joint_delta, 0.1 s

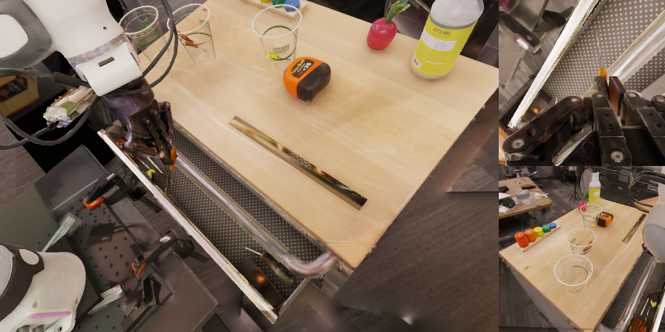R joints -68 -71 91 -154 61 113 20, 330 -9 26, -16 -32 -93, 79 53 -31, 11. Camera 320 -372 451, 20 46 -86, 71 -68 -20

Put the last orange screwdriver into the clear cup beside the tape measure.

R485486516527474475593489
